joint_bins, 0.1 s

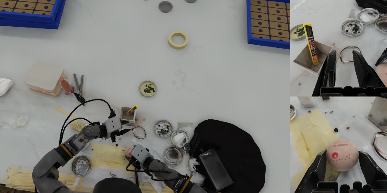R joints -23 -39 51 -22 37 30 0, 238 17 27, 43 70 -58, 85 -53 -1, 50. L joints -44 57 -49 -2 -46 15 -29, 329 43 88, 41 -78 -47, -90 -42 -10, 26. Camera 39 -40 1030, 42 2 -91, 11 -99 2

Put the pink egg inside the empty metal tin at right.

131 126 126 125 129 127 127 137 127 129 126 126 129 128 124 80
